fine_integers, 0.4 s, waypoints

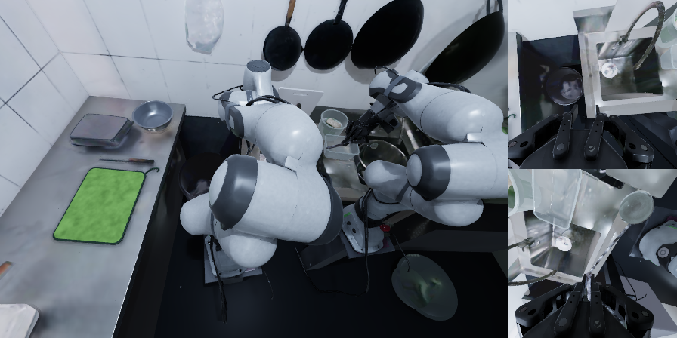R 289 -267 568, -6 40 -91, -99 -16 0, 11. L 379 156 589, 19 -6 -98, -31 -95 -1, 42. Camera -259 311 1274, 53 -16 -83, -17 -98 8
28888,-26682,56763,-21566,18385,4554,1078,37943,15551,58932,30632,-4845,3117,4241

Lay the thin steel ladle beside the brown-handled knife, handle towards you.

28900,-20251,58847,-23231,16407,5233,0,35391,10566,60150,29810,-7488,3178,4181
